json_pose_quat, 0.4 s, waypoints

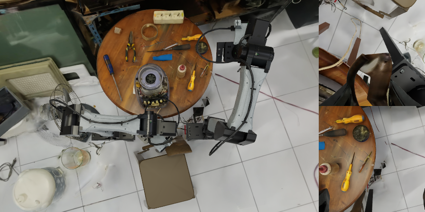R 279 -270 303, 47 2 -88, 2 -100 -1, 98. L -8 51 115, 0 4 -100, -70 71 3, 40. Camera -89 2 1104, 19 0 -98, -1 -100 0
{"right": {"position": [0.279, -0.270, 0.303], "rotation": [0.007, -0.970, -0.008, -0.243], "gripper": 0.098}, "left": {"position": [-0.008, 0.051, 0.115], "rotation": [0.009, -0.378, 0.926, 0.019], "gripper": 0.040}}

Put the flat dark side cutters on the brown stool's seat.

{"left": {"position": [-0.102, 0.008, 0.031], "rotation": [-0.003, -0.124, 0.992, -0.004], "gripper": 0.027}}
